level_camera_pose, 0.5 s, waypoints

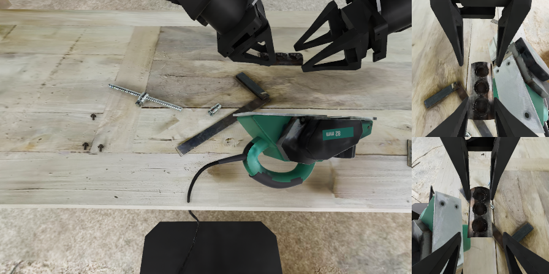R 175 206 284, -78 63 1, 0 -1 100, 53. L 106 201 281, 75 66 0, 1 -1 -100, 31. Base. Camera 416, 0 87 50, 100 0 0
R544551321422563501500499600053 L526550320575566500501499400031 B500500500

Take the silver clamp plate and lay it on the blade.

R541551321422562500500499600054 L526550320575566500500499400018
